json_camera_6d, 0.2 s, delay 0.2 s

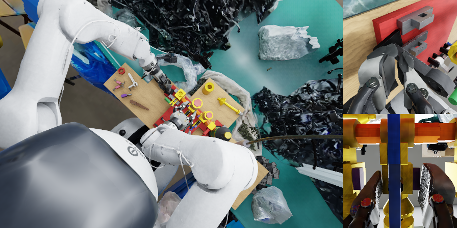R 86 -24 804, 57 -53 62, -71 -70 6, 44. L -18 -136 910, 51 56 66, 52 41 -75, 0. Camera 985, 0 -8 -100
{"right": {"position": [0.086, -0.024, 0.804], "rotation": [-0.402, 0.479, 0.780, -0.713, -0.698, 0.061], "gripper": 0.044}, "left": {"position": [-0.018, -0.136, 0.910], "rotation": [0.690, -0.720, 0.081, 0.518, 0.412, -0.749], "gripper": 0.000}}

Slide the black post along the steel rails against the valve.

{"right": {"position": [0.086, -0.024, 0.804], "rotation": [-0.402, 0.479, 0.780, -0.713, -0.698, 0.061], "gripper": 0.000}, "left": {"position": [-0.002, -0.122, 0.911], "rotation": [0.691, -0.719, 0.080, 0.517, 0.413, -0.750], "gripper": 0.000}}
